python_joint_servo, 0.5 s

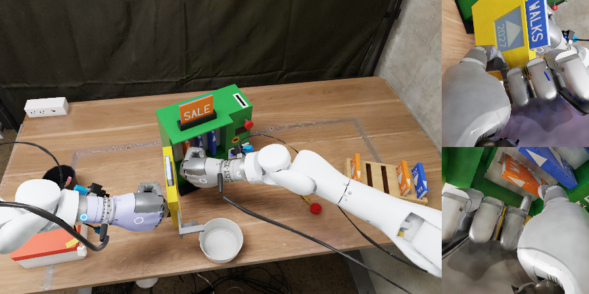R joints -17 -33 -57 -97 -141 25 -21, 614 71 130, 95 18 -26, 17 -98 -5, 16, tips -60 -147 228, -56 -171 228, -30 -142 132, -9 -145 129, 10 -152 121. L joints -67 74 160 -109 109 12 45, 480 176 163, 83 -27 -48, -31 -95 0, 0, tips -46 170 207, -49 176 211, -24 157 120, -4 160 116, 15 165 107. Camera 35 94 876, 62 -11 -77, -18 -98 0
right.servo_j([-0.299, -0.569, -0.999, -1.697, -2.459, 0.429, -0.367])
right.gripper.move(0.016)
right.move_thumb(-0.060, -0.147, 0.228)
right.move_index(-0.056, -0.171, 0.228)
right.move_middle(-0.030, -0.142, 0.132)
right.move_ring(-0.009, -0.145, 0.129)
right.move_little(0.010, -0.152, 0.121)
left.servo_j([-1.164, 1.284, 2.795, -1.896, 1.911, 0.203, 0.788])
left.gripper.move(0.000)
left.move_thumb(-0.046, 0.170, 0.207)
left.move_index(-0.049, 0.176, 0.211)
left.move_middle(-0.024, 0.157, 0.120)
left.move_ring(-0.004, 0.160, 0.116)
left.move_little(0.015, 0.165, 0.107)

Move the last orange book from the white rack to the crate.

right.servo_j([-0.246, -0.501, -1.011, -1.569, -2.475, 0.402, -0.414])
right.gripper.move(0.000)
right.move_thumb(-0.058, -0.151, 0.227)
right.move_index(-0.055, -0.169, 0.227)
left.servo_j([-1.164, 1.286, 2.802, -1.892, 1.912, 0.196, 0.792])
left.move_thumb(-0.047, 0.169, 0.208)
left.move_little(0.015, 0.166, 0.107)
